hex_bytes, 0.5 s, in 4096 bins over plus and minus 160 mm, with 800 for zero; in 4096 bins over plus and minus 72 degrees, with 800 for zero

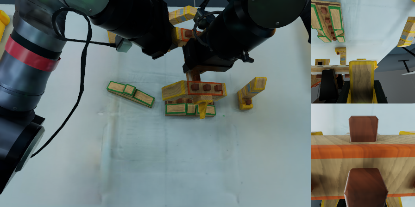R 99 429 221, -35 94 -4, 93 35 12, 31. L 38 387 278, 65 75 15, -11 -11 99, 31. Camera 623, 1 96 29, 100 -1 0

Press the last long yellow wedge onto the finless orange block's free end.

8067EE7FE809807801FFF84D8787397E97F07F4FFF
